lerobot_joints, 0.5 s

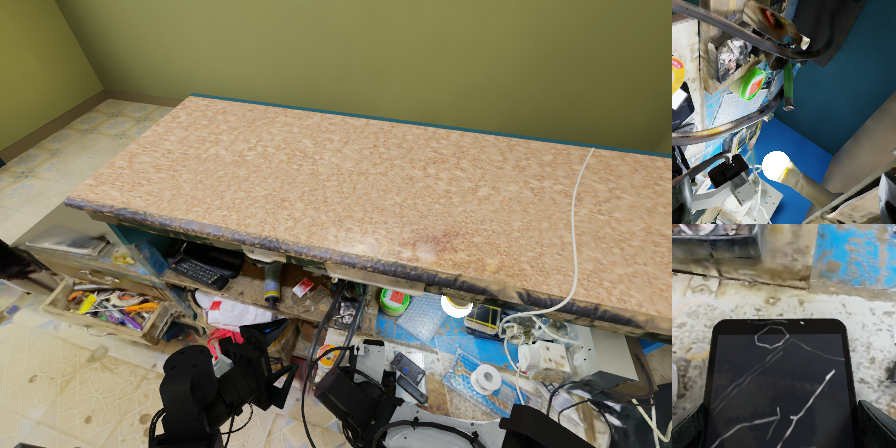R joints 39 100 41 -4 37 50, 326 -98 3, 66 -25 -71, -35 -94 0, 72. L joints -11 81 43 10 40 -97, 359 52 165, 53 -76 -38, 57 -1 82, 92. Camera 128 22 733, 65 -18 -74, -27 -96 0
{"right_j1.pos": 38.8, "right_j2.pos": 100.4, "right_j3.pos": 40.7, "right_j4.pos": -3.6, "right_j5.pos": 37.1, "right_j6.pos": 50.1, "right_grip.pos": 74, "left_j1.pos": -10.7, "left_j2.pos": 81.4, "left_j3.pos": 42.6, "left_j4.pos": 9.5, "left_j5.pos": 40.2, "left_j6.pos": -97.4, "left_grip.pos": 94}

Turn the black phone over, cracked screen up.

{"right_j1.pos": 38.8, "right_j2.pos": 102.8, "right_j3.pos": 40.3, "right_j4.pos": -2.0, "right_j5.pos": 38.8, "right_j6.pos": 50.5, "right_grip.pos": 57, "left_j1.pos": -10.7, "left_j2.pos": 81.4, "left_j3.pos": 42.6, "left_j4.pos": 9.5, "left_j5.pos": 40.2, "left_j6.pos": -97.4, "left_grip.pos": 94}
